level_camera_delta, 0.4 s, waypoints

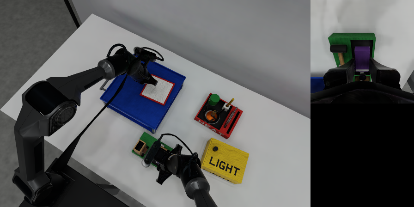R 35 774 91, -22 96 16, -52 2 -85, 27. L -43 711 415, 17 94 29, -86 0 52, 0. Camera 835, 0 92 39, 100 0 0

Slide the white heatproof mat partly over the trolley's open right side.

R500500500500500500473 L497498504500498499500
